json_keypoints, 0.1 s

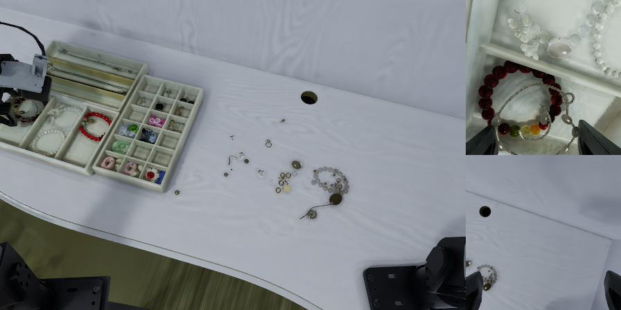R 276 -358 306, 46 -2 -89, 1 -100 2, 98. L 357 418 35, 1 1 -100, -100 -4 -1, 65. Camera -34 27 567, 46 -5 -89, -4 -100 3
{"right": {"points": [220.8, -356.6, 412.5, 275.4, -299.3, 304.6, 276.0, -417.5, 306.9]}, "left": {"points": [355.8, 416.7, 154.7, 314.2, 415.9, 34.5, 398.8, 419.7, 35.0]}}

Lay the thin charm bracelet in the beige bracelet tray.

{"right": {"points": [220.8, -356.6, 412.6, 275.4, -299.3, 304.7, 276.0, -417.5, 307.0]}, "left": {"points": [354.7, 415.8, 150.0, 313.1, 413.8, 30.5, 393.2, 416.9, 29.5]}}
